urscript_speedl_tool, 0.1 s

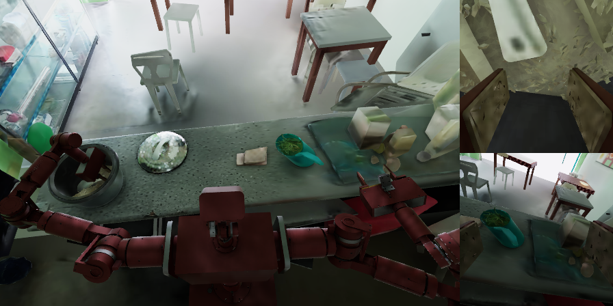R 444 704 375, -5 35 94, 94 -29 16, 74. L -619 1034 556, 26 97 -2, 8 0 100, 40. Camera 1124, -2 84 55, 100 2 0

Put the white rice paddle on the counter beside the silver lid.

speedl(in_tool([0.000, 0.000, 0.000, 0.00, 0.00, 0.00]), a=5) # right
rq_move(2) # right
speedl(in_tool([0.050, -0.014, 0.007, -0.02, 0.46, -0.18]), a=5) # left
rq_move(117) # left
